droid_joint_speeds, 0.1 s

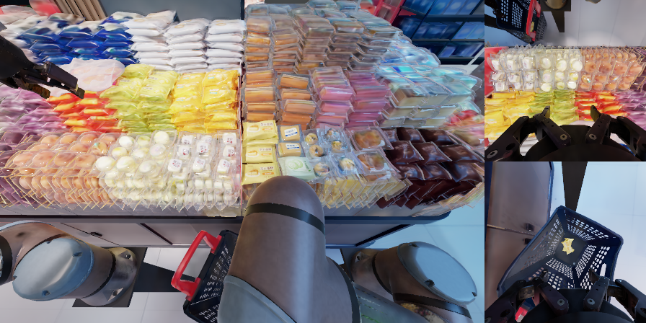R joints 164 -32 136 -194 -93 -20, -12 -33 -87, 6 0 -100, -99 -9 -6, 88. L joints 71 -126 113 -102 -81 -16, 374 479 569, 46 1 -89, 0 100 1, 88. Camera -44 1 813, 62 1 -79, 1 -100 0

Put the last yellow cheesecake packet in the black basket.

[0.04, -1.08, 0.15, 0.91, -0.10, 0.04, 0.00, 0.00, 0.00, 0.00, 0.00, 0.00, 0.00, 0.00]
